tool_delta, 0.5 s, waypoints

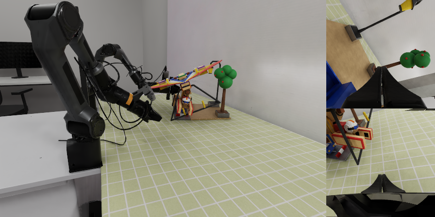R -18 238 678, 77 55 33, 27 19 -94, 0. L 108 189 1022, 99 10 8, 12 -91 -40, 0. Camera 319, 0 28 96, 100 -1 0

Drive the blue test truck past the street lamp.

R500500501500500499500 L461519492499501500500
